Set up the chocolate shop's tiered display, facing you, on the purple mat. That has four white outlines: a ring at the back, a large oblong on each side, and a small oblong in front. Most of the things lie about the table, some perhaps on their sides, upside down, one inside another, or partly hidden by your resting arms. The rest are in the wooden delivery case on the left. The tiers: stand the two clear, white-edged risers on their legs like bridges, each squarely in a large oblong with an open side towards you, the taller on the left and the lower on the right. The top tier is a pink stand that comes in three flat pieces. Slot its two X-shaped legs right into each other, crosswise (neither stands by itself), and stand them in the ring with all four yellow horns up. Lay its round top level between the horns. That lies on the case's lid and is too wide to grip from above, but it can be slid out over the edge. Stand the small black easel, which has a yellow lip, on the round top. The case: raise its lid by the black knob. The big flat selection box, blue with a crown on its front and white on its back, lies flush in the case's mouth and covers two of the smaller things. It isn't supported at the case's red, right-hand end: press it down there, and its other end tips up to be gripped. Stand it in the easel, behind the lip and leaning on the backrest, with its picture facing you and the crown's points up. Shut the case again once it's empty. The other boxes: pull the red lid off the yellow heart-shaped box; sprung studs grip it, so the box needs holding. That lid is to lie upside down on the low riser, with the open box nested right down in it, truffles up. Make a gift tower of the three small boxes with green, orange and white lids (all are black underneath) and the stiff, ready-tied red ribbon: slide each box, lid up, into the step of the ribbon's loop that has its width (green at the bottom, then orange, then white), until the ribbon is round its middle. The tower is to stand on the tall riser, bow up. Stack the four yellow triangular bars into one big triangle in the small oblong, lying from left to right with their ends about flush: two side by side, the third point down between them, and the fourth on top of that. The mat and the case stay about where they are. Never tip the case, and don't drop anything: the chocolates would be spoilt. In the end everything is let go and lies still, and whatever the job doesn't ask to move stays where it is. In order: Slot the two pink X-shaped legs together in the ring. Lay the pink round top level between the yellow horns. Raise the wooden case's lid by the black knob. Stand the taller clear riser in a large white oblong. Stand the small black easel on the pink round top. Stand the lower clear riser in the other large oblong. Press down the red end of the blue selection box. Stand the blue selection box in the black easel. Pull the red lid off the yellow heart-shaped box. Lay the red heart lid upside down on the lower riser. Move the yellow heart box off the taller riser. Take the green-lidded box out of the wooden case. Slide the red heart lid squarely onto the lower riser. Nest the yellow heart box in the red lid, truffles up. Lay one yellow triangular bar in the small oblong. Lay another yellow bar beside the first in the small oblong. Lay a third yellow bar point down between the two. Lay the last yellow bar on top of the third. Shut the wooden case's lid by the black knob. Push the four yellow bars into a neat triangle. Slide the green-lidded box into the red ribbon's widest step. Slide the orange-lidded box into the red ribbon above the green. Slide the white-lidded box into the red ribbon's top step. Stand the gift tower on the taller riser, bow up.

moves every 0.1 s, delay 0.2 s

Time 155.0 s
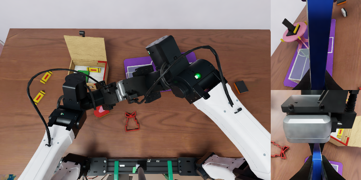C569 R496623298433574511471461587009 L492642305582538543529538412009

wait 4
R500500501500500500521
R500500501500500500521
R500500501500500500515
hold
hold
hold
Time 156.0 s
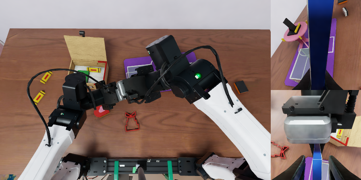C569 R496623298433573511471460587028 L492642305581538544529539413009

R505495499
R510489498
R516482497
R520478499
R522475499
R522473498503499502500
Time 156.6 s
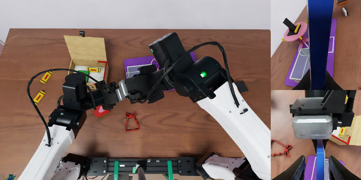C569 R499620296434575509471463588028 L492642305581538544529539413009

R517478498503499502500
R512483498504499502500
R507490497503499501500 L509501511496502497492
R505493497 L516501524492504493492
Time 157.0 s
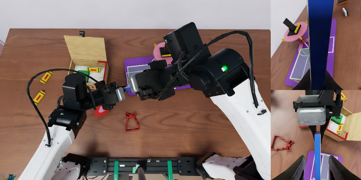C569 R504614296434574510471463588028 L492642305581538544529539413009

R505494498 L519502530488504492492
R505495498 L521495536487504490492
R505495498 L524489538488504489492
R505495498 L522489535489504489492
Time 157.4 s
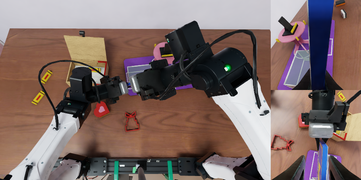C569 R505613296434574510471462588028 L496645311584538538527531409009

R504495498 L522492534487504489492
R503496498 L523493536486504489492
R502498499 L523493535487504490492
L523494535486504489492
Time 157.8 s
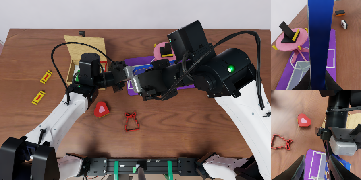C569 R505612296433574511471461587028 L503645322589533531526519405009

L523494537486504489492
L521494535486504490492
L522496534485504490492
L523495536486505489492
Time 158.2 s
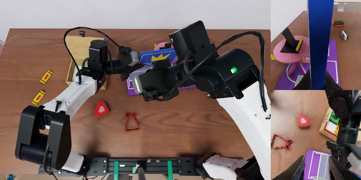C569 R506611296433574511471460587028 L510645334593527524523505403009

L522496534486505490492
L520499532485504491492
L519499530486504491492
L518498528487504492492
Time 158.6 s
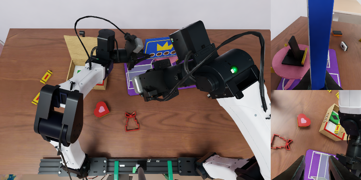C569 R506611296433574511471460587028 L517644344597520517519491402009

L515500524487503494492
L510500517491502496492
L505503513494501497492
L502507512497500498492
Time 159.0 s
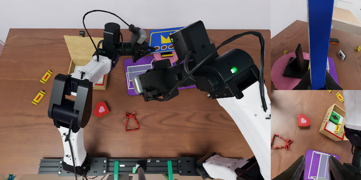C569 R506611296433574511471460587028 L522645352598514512514480403009

L501510512
L500509511
L500508512
L500506512
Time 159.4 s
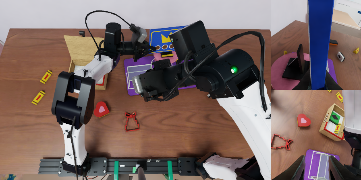C569 R506611296433574511471460587028 L523646353599512510513477404009

L499508513
L499509513
L498508513
L498505512
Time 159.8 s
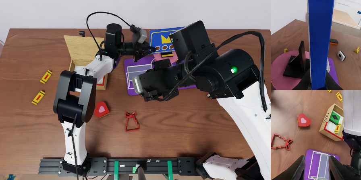C569 R506611296433574511471460587028 L523648354599512510512476404009

L498502511
L498501511
L498501511
L499502508
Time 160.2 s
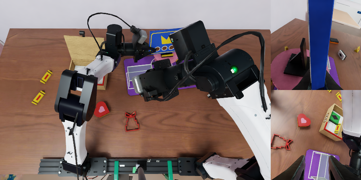C569 R506611296433574511471460587028 L524650355599512509512476404009

L498502505
L498501503
L498500502
L498500502
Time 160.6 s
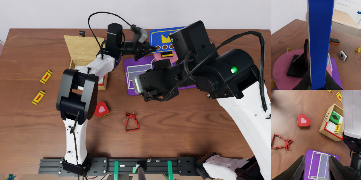C569 R506611296433574511471460587028 L524650356599512509512476404009

L498500502
L498500502
L498500502
L499500502
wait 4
L501502503499501501492
L501504505
L502505506499502502492
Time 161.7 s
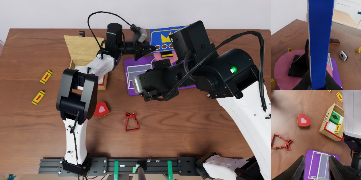C569 R506611296433574511471461587028 L524650357599512510513476404009

L502505504500503503492
L502503502502503502492
L501499499504502500492
L500503497503502500492
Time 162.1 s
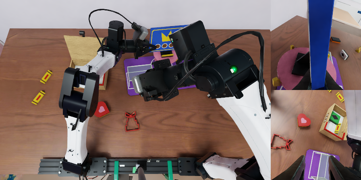C569 R506611296433574511471461587028 L524652359598515509513472405009

L500507495
L500510495
L501513494
L501515493
